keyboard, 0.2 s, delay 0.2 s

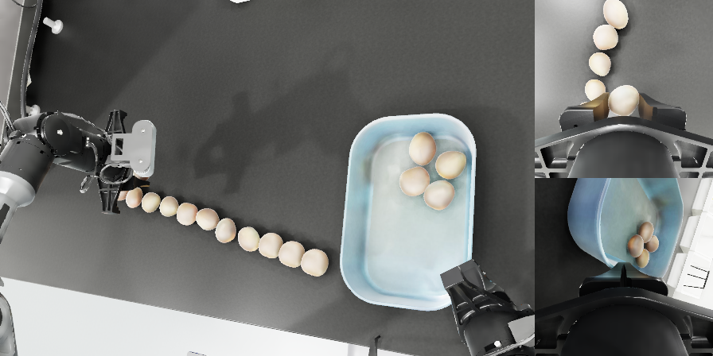R -106 623 49, -30 58 76, -25 -82 52, 0. L -613 605 242, -15 99 6, 5 -5 100, 37. Camera 693, -50 83 26, 86 52 0

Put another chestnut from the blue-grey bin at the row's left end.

L> a29 f1 w3 i1 q2 x20
